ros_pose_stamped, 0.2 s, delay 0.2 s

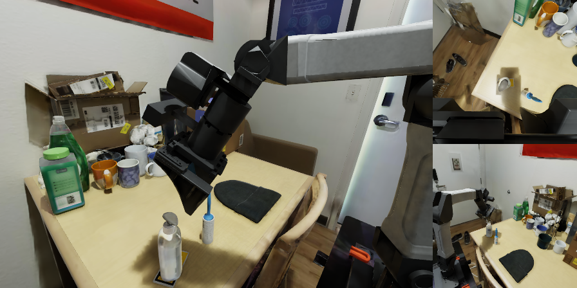R 327 193 211, 44 21 -87, 45 -89 1, 70. Camera 107 409 425, 61 -72 -33, -75 -66 5
pose: {position: {x: 0.3275, y: 0.1932, z: 0.2111}, orientation: {x: -0.941, y: -0.226, z: -0.247, w: 0.052}}
gripper: {position: 0.0698}

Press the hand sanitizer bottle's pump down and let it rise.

pose: {position: {x: 0.3267, y: 0.1963, z: 0.2347}, orientation: {x: -0.929, y: -0.222, z: -0.287, w: 0.065}}
gripper: {position: 0.0738}
